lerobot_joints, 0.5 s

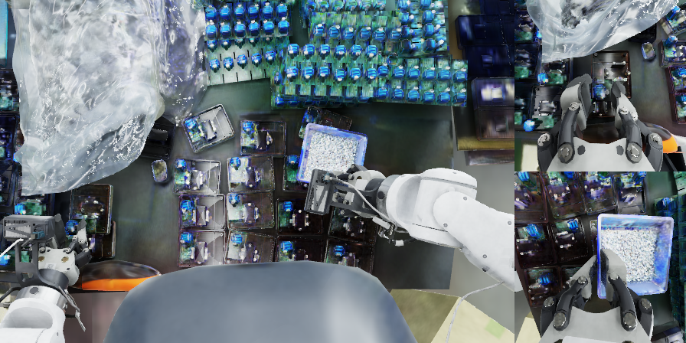R joints -69 -19 50 -128 -46 -23 43, 320 -157 114, 29 53 -80, 95 -27 17, 4. L joints 139 -75 -105 -139 69 -4 -30, 278 309 121, 80 -7 -60, -9 -100 0, 26. Camera 189 -17 1010, 18 -1 -98, -7 -100 0
{"right_j1.pos": -68.6, "right_j2.pos": -18.6, "right_j3.pos": 49.7, "right_j4.pos": -127.7, "right_j5.pos": -45.8, "right_j6.pos": -22.9, "right_j7.pos": 42.6, "right_grip.pos": 3, "left_j1.pos": 138.6, "left_j2.pos": -75.2, "left_j3.pos": -104.5, "left_j4.pos": -138.7, "left_j5.pos": 69.0, "left_j6.pos": -4.0, "left_j7.pos": -29.9, "left_grip.pos": 22}

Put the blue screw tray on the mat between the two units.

{"right_j1.pos": -73.7, "right_j2.pos": -1.8, "right_j3.pos": 52.2, "right_j4.pos": -123.0, "right_j5.pos": -44.7, "right_j6.pos": -26.1, "right_j7.pos": 23.7, "right_grip.pos": 0, "left_j1.pos": 140.6, "left_j2.pos": -71.9, "left_j3.pos": -100.6, "left_j4.pos": -137.6, "left_j5.pos": 71.6, "left_j6.pos": -9.4, "left_j7.pos": -25.8, "left_grip.pos": 0}
